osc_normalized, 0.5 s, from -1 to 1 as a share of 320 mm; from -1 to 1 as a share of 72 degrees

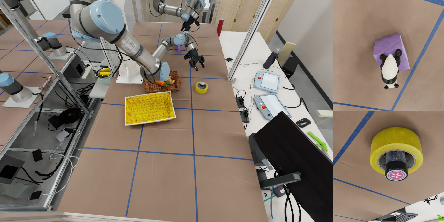R 653 -124 202, 49 -62 -61, 78 62 0, 73. L 502 485 215, -56 -15 -81, 26 -96 0, 66. Camera 419 -1138 999, -4 57 -82, 100 6 0

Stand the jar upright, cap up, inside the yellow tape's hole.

done
